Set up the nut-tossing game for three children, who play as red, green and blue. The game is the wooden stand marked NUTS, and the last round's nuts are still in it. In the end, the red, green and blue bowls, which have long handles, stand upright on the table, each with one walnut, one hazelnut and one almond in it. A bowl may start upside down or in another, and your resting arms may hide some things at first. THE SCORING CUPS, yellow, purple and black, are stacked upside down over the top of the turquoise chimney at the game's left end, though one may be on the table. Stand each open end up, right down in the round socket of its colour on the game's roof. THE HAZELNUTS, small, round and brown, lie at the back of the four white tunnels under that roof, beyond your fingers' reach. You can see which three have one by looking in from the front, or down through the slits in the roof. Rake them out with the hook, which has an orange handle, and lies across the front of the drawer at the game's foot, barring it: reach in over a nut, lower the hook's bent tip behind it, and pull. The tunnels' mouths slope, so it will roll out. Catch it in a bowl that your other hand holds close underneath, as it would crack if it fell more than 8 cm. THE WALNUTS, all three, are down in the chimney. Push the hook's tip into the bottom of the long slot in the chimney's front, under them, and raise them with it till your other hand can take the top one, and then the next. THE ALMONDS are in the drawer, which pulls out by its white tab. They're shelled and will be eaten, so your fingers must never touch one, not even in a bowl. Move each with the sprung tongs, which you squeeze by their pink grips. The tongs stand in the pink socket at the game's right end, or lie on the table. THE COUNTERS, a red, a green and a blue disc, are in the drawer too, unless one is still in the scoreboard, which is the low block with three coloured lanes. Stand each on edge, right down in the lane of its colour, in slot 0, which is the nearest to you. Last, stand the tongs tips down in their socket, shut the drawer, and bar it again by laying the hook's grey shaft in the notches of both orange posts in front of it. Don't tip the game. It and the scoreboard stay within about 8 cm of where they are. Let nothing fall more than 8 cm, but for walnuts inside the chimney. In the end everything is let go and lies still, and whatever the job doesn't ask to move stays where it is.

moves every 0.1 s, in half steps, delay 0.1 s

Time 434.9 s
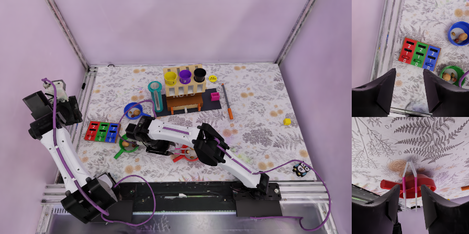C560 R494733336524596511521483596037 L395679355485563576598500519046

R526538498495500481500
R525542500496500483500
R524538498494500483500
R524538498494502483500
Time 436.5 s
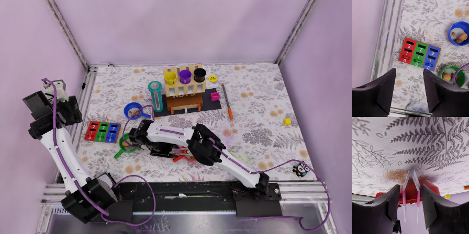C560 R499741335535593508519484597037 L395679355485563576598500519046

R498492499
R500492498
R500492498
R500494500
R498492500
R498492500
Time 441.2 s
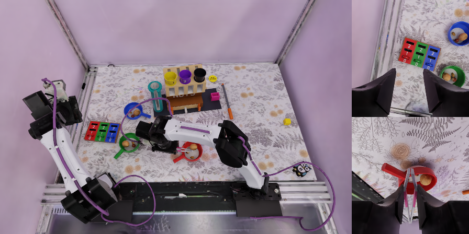C560 R503727333506599515521484597021 L395679355485563576598500519046

R537456594537516542490
R534466588536514538490
R537472586536512537490
R536472590536512537490
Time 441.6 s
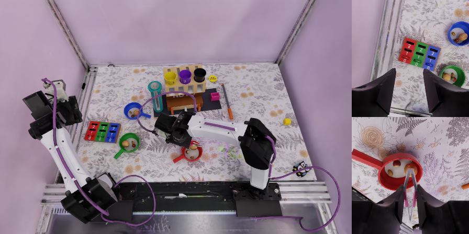C560 R512723342493596527532476592021 L395679355485563576598500519046

R534472587533512535490
R536466590536512537490
R535464592538514538490
R532466587535512535490
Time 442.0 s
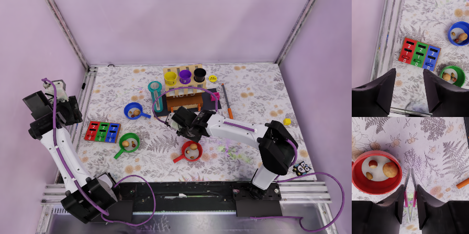C560 R521722351483591539542471586021 L395679355485563576598500519046

R531462591538512536490
R526458599538510538490
R521462587536508537490
R522456591538510538490
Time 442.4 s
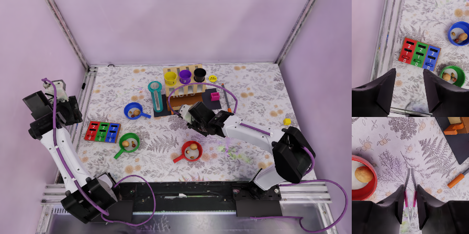C560 R528721360477584550552467579021 L395679355485563576598500519046

R521450596541508541490
R517452586538508536490
R524450591538510538490
R525448593540512538490
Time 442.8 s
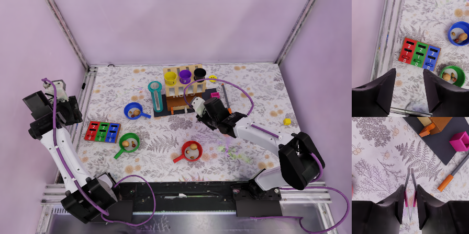C560 R536720372471572563563465569021 L395679355485563576598500519046

R520454582535510535490
R526448588540512536490
R525442595544514537490
R516444581539510532490
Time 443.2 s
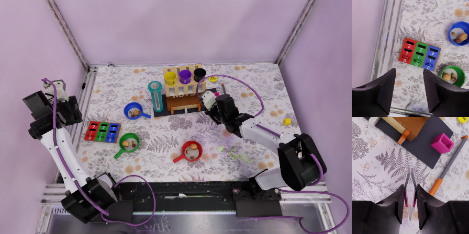C560 R541719379468563571571467562021 L395679355485563576598500519046

R519444588542512535490
R517446593543514539490
R520450600546518544490
R526448605549522548490
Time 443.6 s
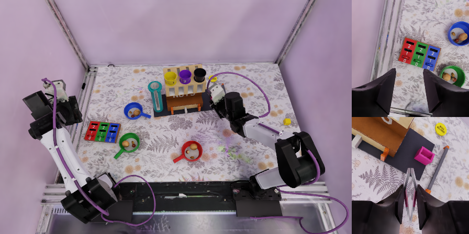C560 R545716390467549581580469552021 L395679355485563576598500519046

R517436605553522549490
R513424602556522552490
R507422595557522550490
R506420591557522550490
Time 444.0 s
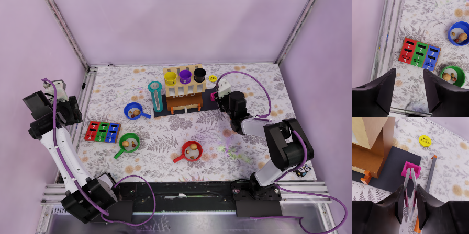C560 R548716402470531590589477538021 L395679355485563576598500519046

R501418586559524549490
R502410582560526551490
R503400569554522542490
R503392563559520541490
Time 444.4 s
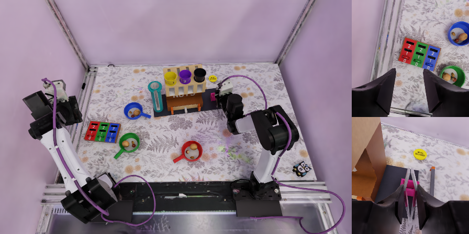C560 R548717413477512597596489525021 L395679355485563576598500519046

R499394556561516539490
R497410546553512532490
R497434532539508523490
R499438521533504517490
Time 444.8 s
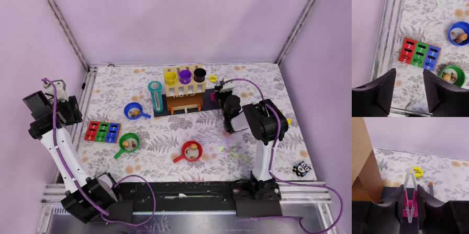C560 R548714419482496598598495518021 L395679355485563576598500519046

R499440521530504515490
R497454519526502512490
R497466519521502509490
R496468517521500509490
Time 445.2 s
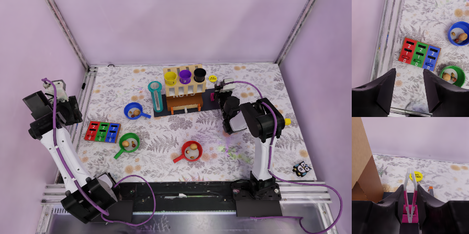C560 R548713420483491598598496517021 L395679355485563576598500519046

R496462517521500509490
R496460516521500509490
R496460516518500508490
R496460516518500508490
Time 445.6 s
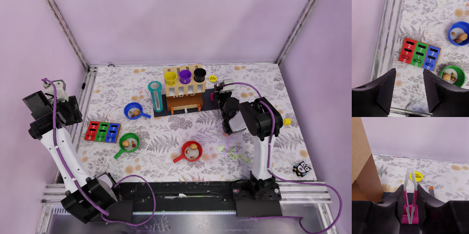C560 R548713420483489598599497517021 L395679355485563576598500519046

R496460516518500508490
R496460516516500508490
R497460513516500506490
R498460509514500507490
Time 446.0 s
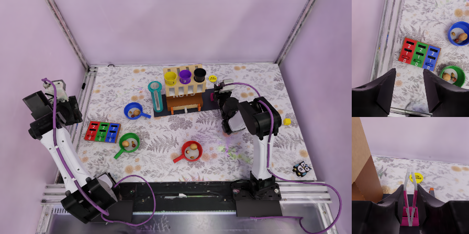C560 R548713421483488598599497517021 L395679355485563576598500519046

R499460504514500507490
R500468502512500505490
R501488496
R503498495
